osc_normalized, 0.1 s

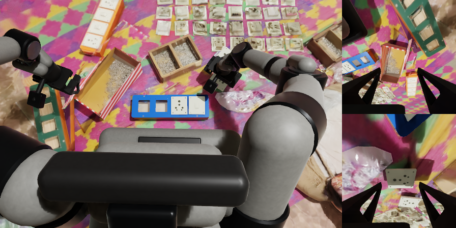R 438 -199 51, 4 -3 -100, 58 82 0, 89. L 314 347 240, 0 0 -100, 35 94 0, 89. Camera -10 -31 986, 30 3 -95, 2 -100 -3

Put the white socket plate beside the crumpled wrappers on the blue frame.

[0.006, 0.001, -0.022, 0.000, 0.000, 0.000, -0.99, 0.000, 0.000, 0.000, 0.000, 0.000, 0.000, -1.00]
